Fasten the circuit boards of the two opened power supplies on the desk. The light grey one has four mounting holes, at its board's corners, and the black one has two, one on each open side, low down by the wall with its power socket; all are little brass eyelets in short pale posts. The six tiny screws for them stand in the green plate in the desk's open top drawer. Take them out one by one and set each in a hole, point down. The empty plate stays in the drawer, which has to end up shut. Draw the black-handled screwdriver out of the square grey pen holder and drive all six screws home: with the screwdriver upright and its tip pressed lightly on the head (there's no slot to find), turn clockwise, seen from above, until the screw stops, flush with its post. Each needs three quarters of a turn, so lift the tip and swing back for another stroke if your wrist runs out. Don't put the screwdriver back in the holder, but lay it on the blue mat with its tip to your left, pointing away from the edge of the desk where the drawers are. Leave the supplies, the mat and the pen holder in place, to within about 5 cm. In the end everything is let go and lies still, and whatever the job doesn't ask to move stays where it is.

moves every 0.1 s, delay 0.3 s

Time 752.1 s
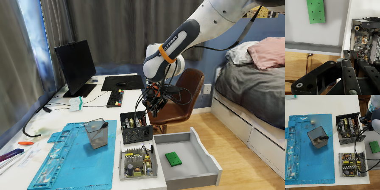C524 R512606425500600500402500479004e578480345

R501499498
R501500498
R502500497
R502501497
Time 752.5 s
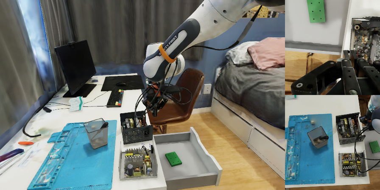C524 R512605426500600500402500479004e578480345

R502500498
R501500498
hold
hold
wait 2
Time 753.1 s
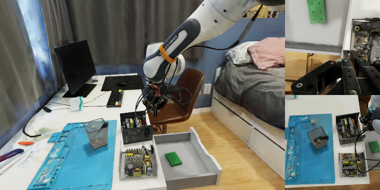C524 R513605425500600500402500478004e578480345

hold
R490504490
R481509479
R480509478
R480519480
R485526486
R490526493
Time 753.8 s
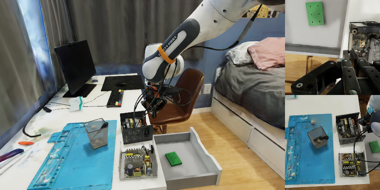C524 R510606422501600499402500479004e577479344

R494529499
R495529504
R496528506
R495525506
